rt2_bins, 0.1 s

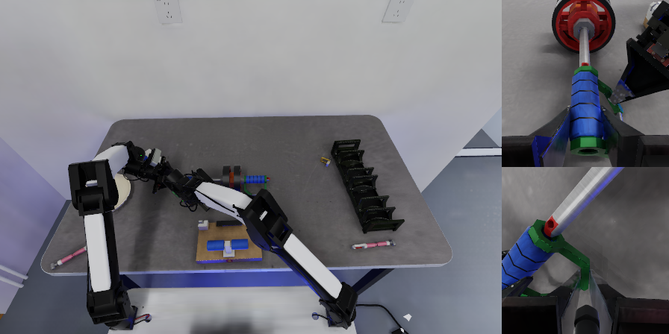R 405 169 29, 56 20 -80, -52 -67 -53, 8. L 450 215 58, 1 -87 -49, -100 -1 -1, 28. Camera -126 -53 815, 64 -1 -76, -1 -100 0

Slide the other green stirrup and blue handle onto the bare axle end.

0 128 127 128 129 128 129 255 128 127 128 128 128 128 255
